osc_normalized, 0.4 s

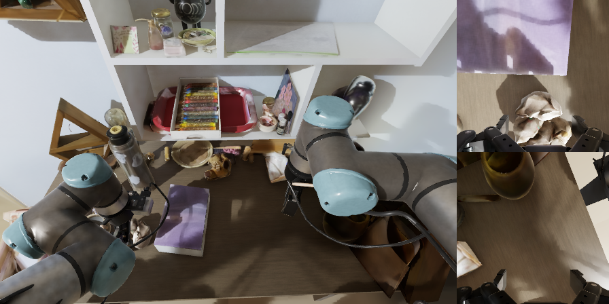R 363 -201 201, 0 0 -100, -92 38 0, 87. L 343 250 85, 1 0 -100, -100 9 -1, 87. Camera 77 -8 742, 65 -5 -76, -5 -100 2

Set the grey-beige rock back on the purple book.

[0.000, 0.000, 0.000, 0.000, 0.000, 0.000, -1.00, -0.002, -0.002, -0.091, 0.000, 0.000, 0.000, -1.00]
